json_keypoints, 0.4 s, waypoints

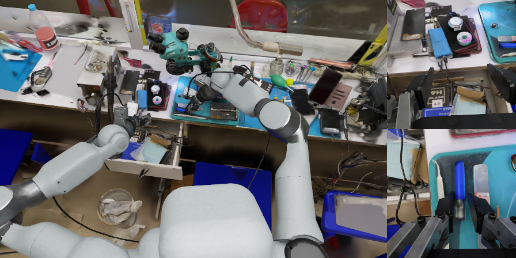R 681 26 26, 14 45 -88, 95 -31 -1, 22. L 609 216 126, 72 -15 -67, -21 -98 0, 69. Camera -38 30 1127, 49 -2 -87, -5 -100 0
{"right": {"points": [663.6, -27.9, 131.9, 660.4, 33.0, 26.4, 700.6, 20.0, 26.2]}, "left": {"points": [522.4, 234.3, 206.9, 599.8, 172.4, 125.9, 618.4, 259.6, 126.1]}}

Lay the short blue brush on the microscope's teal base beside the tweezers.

{"right": {"points": [654.8, -33.3, 153.3, 656.5, 30.4, 49.4, 695.8, 15.0, 49.2]}, "left": {"points": [522.4, 234.6, 206.7, 599.7, 172.1, 125.7, 618.5, 260.4, 125.7]}}
